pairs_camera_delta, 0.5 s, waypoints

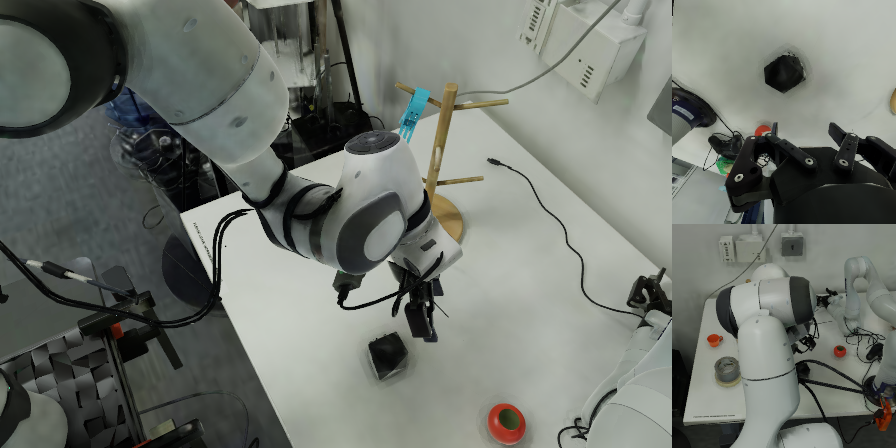R 158 149 856, 33 73 60, 24 -68 69, 87. Camera 865, 0 -62 -78

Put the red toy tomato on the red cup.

position x=+85 y=+121 z=-65 rotation rx=+6.4 ry=+8.4 rz=+4.7
